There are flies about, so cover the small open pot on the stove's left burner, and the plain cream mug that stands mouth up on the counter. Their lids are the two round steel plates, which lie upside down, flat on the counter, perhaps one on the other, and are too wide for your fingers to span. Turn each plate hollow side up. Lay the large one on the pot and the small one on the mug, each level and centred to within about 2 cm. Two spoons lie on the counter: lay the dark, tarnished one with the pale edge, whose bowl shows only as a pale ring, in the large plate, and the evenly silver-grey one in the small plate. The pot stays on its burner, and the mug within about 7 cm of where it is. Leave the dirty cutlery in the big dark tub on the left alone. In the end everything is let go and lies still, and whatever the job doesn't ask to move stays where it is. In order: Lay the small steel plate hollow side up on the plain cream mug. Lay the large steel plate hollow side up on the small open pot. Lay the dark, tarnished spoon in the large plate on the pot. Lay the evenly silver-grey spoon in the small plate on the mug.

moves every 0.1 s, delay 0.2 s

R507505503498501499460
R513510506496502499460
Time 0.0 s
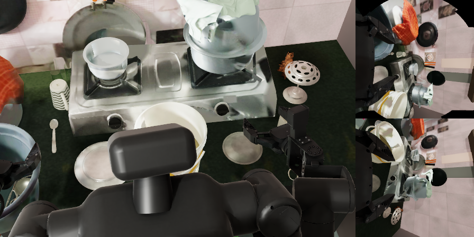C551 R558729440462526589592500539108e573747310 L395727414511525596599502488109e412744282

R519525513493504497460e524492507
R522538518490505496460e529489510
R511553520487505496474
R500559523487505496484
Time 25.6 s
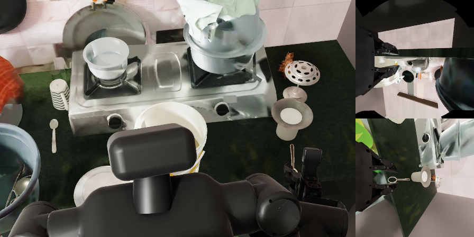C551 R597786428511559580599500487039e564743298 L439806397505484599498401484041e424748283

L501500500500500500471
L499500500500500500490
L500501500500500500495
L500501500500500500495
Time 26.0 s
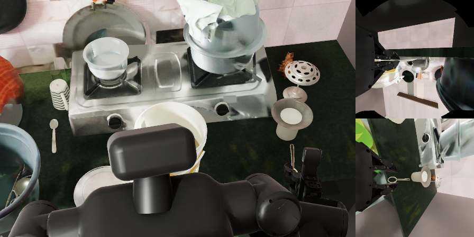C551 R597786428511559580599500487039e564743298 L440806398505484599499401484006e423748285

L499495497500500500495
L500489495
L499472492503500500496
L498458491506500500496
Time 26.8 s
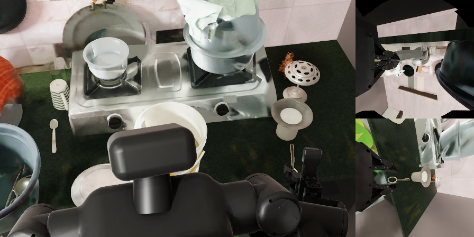C551 R597786428511559580599500487039e564743298 L440789395505475597498403475003e420743278

hold
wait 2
L498495505502498506498
L498490511503497512498
L496481524506493524498
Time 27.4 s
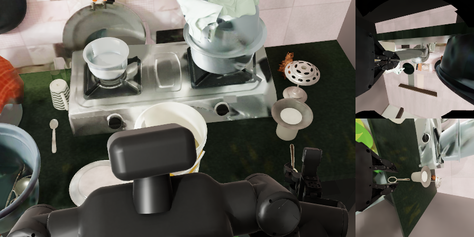C551 R597786428511559580599500487039e564743298 L440787395505473596502404473003e421743278

L494472533509490535498
L493468539509488539498
L493468541507487541498
L493467542506486542498
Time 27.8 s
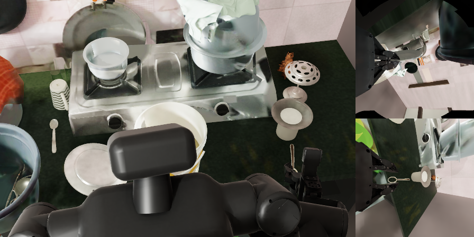C551 R597786428511559580599500487039e564743298 L439777407508467594548419467003e424747283

L492466542505486542498e489513529
L492467542503486542498e481508524
L493466542502487543498
L492465542500489543498
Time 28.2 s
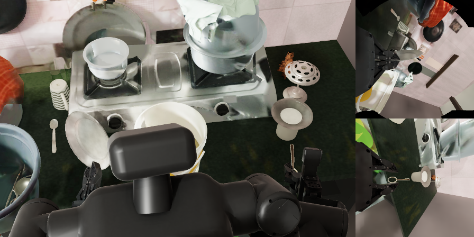C551 R597786428511559580599500487039e564743298 L438764424511468594592468478003e423752292

L491465542498489543498
L491464542497491544498
L493464542496493544498e471498520
L494463541495496544498
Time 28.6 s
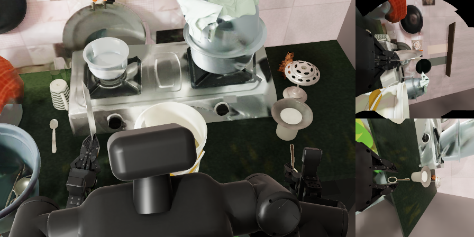C551 R597786428511559580599500487039e564743298 L436754442515481597595531491003e414753299

L498463541494498543498
L499466541492501543498
L500466541491504542498
L500468542491507541498
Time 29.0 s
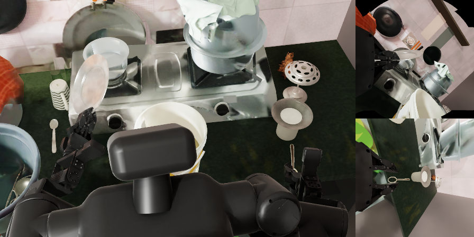C551 R597786428511559580599500487039e564743298 L434744459518505598556581486003e400750315

L501469544490509540498
L498475550492507532498
L497477556495506523498
L500491557498503512498
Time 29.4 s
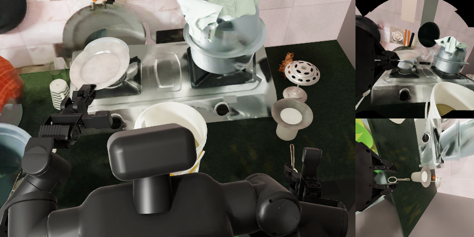C551 R597786428511559580599500487039e564743298 L434735476519531593504595468003e389741341

L499500557500500504498
L502509541
L500508527
L501505513
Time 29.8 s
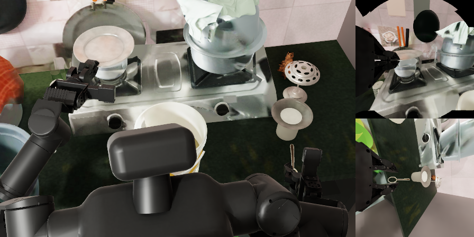C551 R597786428511559580599500487039e564743298 L434735497518535592493594465003e391735359

L501502504
hold
hold
hold
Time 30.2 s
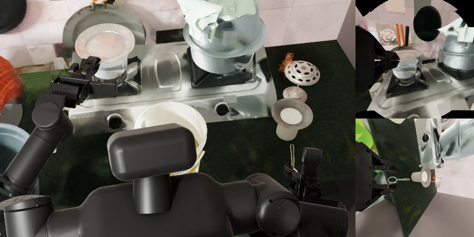C551 R597786428511559580599500487039e564743298 L434736500518535592493594465003e393734363

L499504502
L498510502
L497516502498500500498
L498519502
L498515502
L499511501
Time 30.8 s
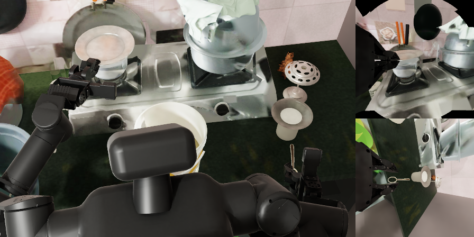C551 R597786428511559580599500487039e564743298 L433741501518536592493593465003e394734363

L499506500499500500516
L500502500500500500516
L500501500500500500513
L500501500500500500505
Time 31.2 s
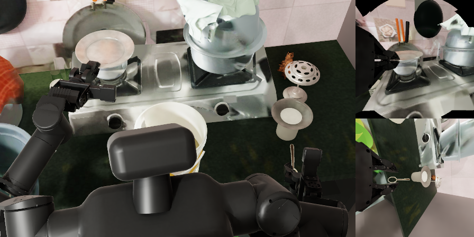C551 R597786428511559580599500487039e564743298 L433743501518536592493593465013e394735362

hold
L500502500
hold
L500502500
hold
L500502500
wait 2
R501504504499500500500 L499500495499500500505
R502508509498500500500 L498499490500500500505
R503516518495500501500 L495493479501497497514
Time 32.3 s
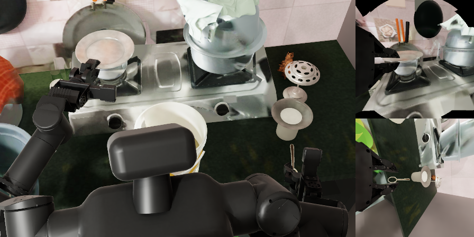C551 R597787429511559580599500487039e565744300 L433743501518537591492593464018e393735361

R504523526493500501500e532507533 L492489471502495493512
R504523531494500501500e534506537 L489484461506489481508
R505525529493499500500 L484482456508483471500
R502519522496500501500 L482496449507480464500
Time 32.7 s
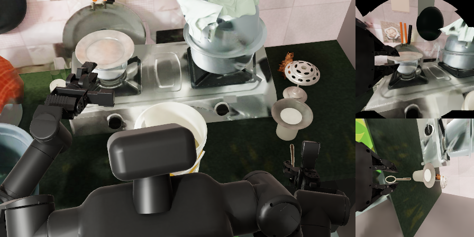C551 R600795437511566574599500486039e572746309 L430738490514529595508595469031e394741351

R501510517498500501500 L478506447507478460500
R500505508e510498508 L474527449504477458500
R500501504e510495501 L472539452502477457500
L473550459498477457500
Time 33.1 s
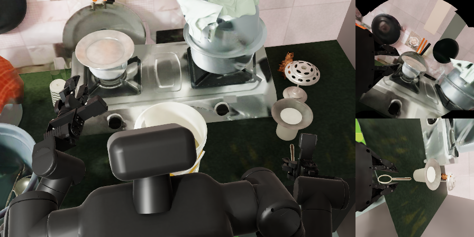C551 R600800444510569571599500486039e577748318 L422739471496516599564576490031e410754331

R500502499 L474553464496477458500e559507471
L480552473494476460500e542502489
L483551479492477464500
L491535489494484474500
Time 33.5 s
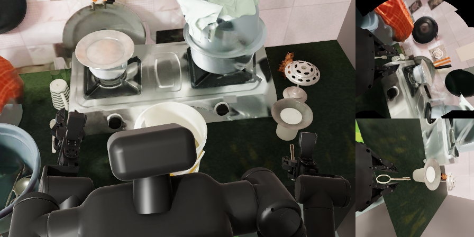C551 R600801444510569571599500486039e580747318 L412760456476529593595525517031e432760318

Re507495497 L491522494496489484500
Re507495497 L495509498498495493500
L497504499
hold
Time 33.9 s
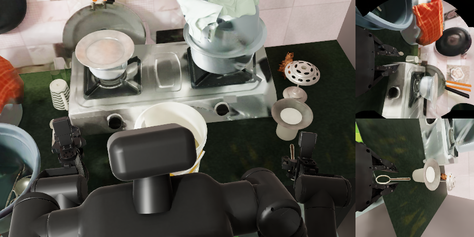C551 R600800444510569571599500486039e581746318 L410771453471542586595500532031e436760319

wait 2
R502505501
R504509503
R504513505
R504514508
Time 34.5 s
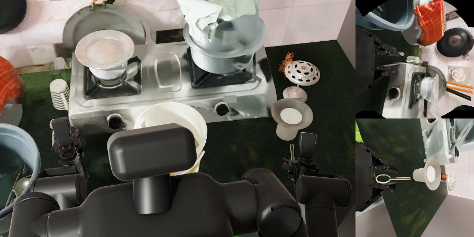C551 R601803444510570571599500486039e582746319 L410771453471543586595500532031e436760319

R502511506
R500508504
R499503503501499500461
R499500502500500500461e505497500
